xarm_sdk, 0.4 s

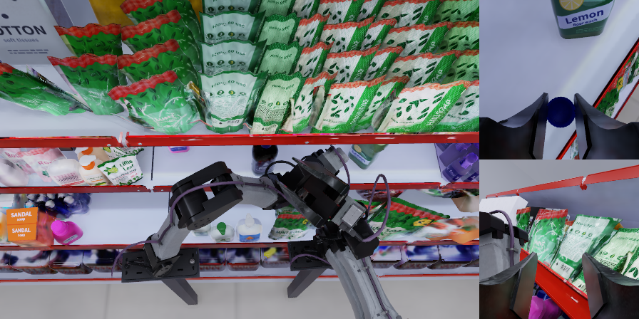R 88 -96 394, 17 65 74, 65 -64 42, 52. L 232 -248 68, 54 -73 -41, -83 -54 -13, 29. Camera -232 28 1178, 42 -3 -91, -7 -100 0
right.set_servo_cartesian([87.6, -95.6, 393.7, 29.7, -32.0, -151.5])
right.set_gripper_position(510)
left.set_servo_cartesian([232.2, -247.8, 68.4, -162.5, -64.2, -72.6])
left.set_gripper_position(281)

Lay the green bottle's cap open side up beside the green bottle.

right.set_gripper_position(508)
left.set_servo_cartesian([260.9, -279.3, 25.7, -179.8, -56.3, -60.1])
left.set_gripper_position(0)
